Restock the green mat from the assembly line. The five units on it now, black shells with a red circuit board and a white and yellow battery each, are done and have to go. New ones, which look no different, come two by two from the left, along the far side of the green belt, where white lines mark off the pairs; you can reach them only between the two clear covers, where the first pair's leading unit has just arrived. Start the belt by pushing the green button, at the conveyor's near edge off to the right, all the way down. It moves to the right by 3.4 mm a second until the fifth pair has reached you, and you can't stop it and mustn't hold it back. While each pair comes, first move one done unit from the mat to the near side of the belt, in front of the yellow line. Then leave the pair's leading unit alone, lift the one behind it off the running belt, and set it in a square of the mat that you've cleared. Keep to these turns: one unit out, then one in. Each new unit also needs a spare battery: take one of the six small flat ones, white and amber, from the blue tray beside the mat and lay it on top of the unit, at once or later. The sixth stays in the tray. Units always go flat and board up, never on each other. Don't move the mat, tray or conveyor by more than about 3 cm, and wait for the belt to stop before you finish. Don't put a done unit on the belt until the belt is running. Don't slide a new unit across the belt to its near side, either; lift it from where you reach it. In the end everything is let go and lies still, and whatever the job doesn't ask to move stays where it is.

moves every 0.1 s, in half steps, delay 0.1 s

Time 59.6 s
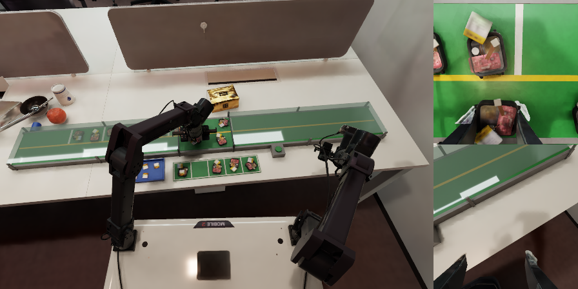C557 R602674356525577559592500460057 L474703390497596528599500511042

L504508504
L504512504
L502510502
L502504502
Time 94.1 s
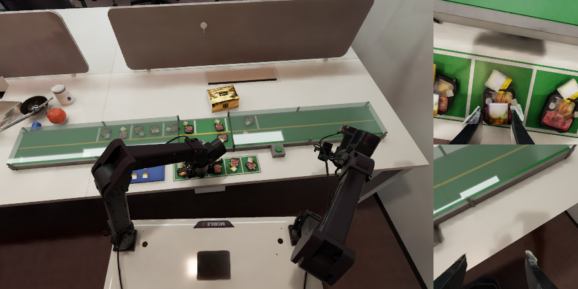C557 R602674356525577559592500460057 L480709356493596528596500527036

L532466504502516500514
L544474504502528502500
L548486505500536502500
L542498502498536504500
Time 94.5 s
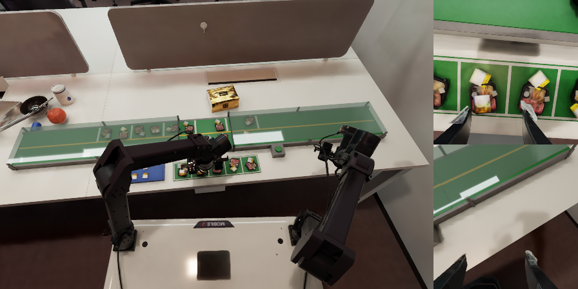C557 R602674356525577559592500460057 L486703357497595530599498516055

L530502502498526504500
L526502499500520502500
L524502501500516502500
L524504501500514500500
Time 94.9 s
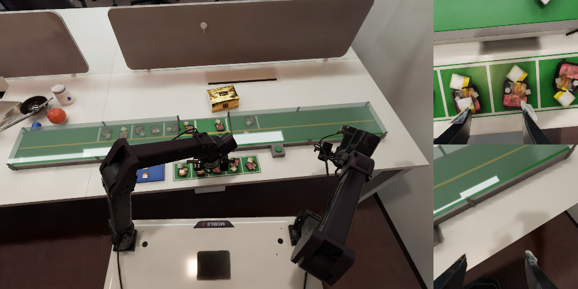C557 R602674356525577559592500460057 L492702358501596530600499500055

L522504501500512500500
L518504501500510500500
L516508501
L514512503
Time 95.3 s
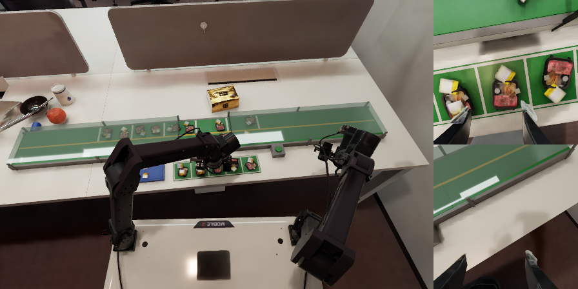C557 R602674356525577559592500460057 L495703358502596529600500493055

L514514503
L512510501
L508504500
L506502500
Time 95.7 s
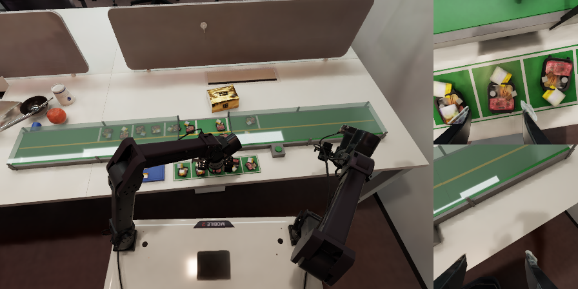C557 R602674356525577559592500460057 L496704358502596529600500493055

L506502500
L506504500
L506504500
L504502500
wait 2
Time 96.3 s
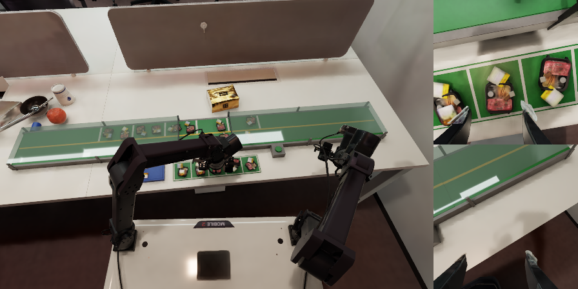C557 R602674356525577559592500460057 L496705358503596529600500492055

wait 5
L502512504
L502522506500498500500
L500526508
L496522508500496500500
L496514506
